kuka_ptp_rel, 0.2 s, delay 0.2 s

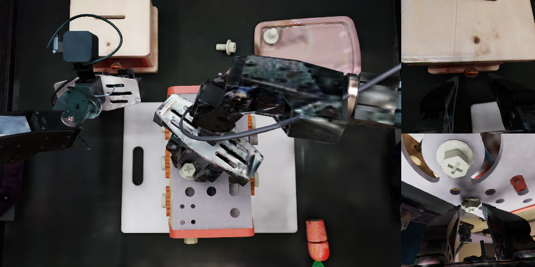R joints -12 18 -8 27 70 107, 8 27 180, -38 26 -89, -59 -81 1, 31. L joints 12 2 46 -114 -43 49, 197 176 57, 64 -11 -76, 0 -99 15, 42. Camera 1 4 698, 12 1 -99, 0 -100 -1

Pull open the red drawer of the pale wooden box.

R: PTP_REL {A1 0.00, A2 0.01, A3 0.12, A4 0.03, A5 -0.12, A6 -0.07}
R: GRIP(0.0)
L: PTP_REL {A1 0.18, A2 0.01, A3 0.06, A4 0.13, A5 0.10, A6 -0.07}
L: GRIP(42.4)
